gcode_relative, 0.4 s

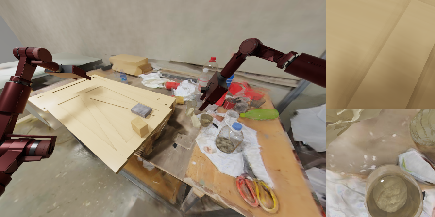R 690 -214 175, 11 31 -95, 95 -31 1, 92. L 906 552 222, 74 -4 -67, -6 -100 -1, 91. Base. Camera 220 1 529, 77 0 -64, 0 -100 0

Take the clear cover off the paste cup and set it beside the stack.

T1 G91 G1 X3.9 Y-57.9 Z-22.3 A-0.3 B0.4 C-0.4 S91.1
T2 G91 G1 X0.0 Y0.0 Z0.0 A0.0 B0.0 C0.0 S91.8
